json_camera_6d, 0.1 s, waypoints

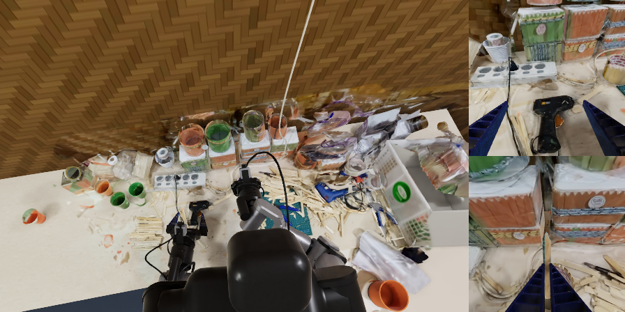R 40 83 1221, -15 -51 85, 98 -17 7, 8. L -189 252 1176, 7 -75 66, 100 5 -5, 103. Camera 1275, -1 -42 -91
{"right": {"position": [0.040, 0.083, 1.221], "rotation": [-0.111, -0.842, -0.528, 0.982, -0.175, 0.072], "gripper": 0.008}, "left": {"position": [-0.189, 0.252, 1.176], "rotation": [-0.008, -0.659, -0.752, 0.998, 0.047, -0.052], "gripper": 0.103}}

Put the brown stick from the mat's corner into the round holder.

{"right": {"position": [0.041, 0.096, 1.245], "rotation": [-0.119, -0.846, -0.519, 0.981, -0.182, 0.072], "gripper": 0.000}, "left": {"position": [-0.189, 0.252, 1.176], "rotation": [-0.008, -0.659, -0.752, 0.998, 0.047, -0.052], "gripper": 0.103}}
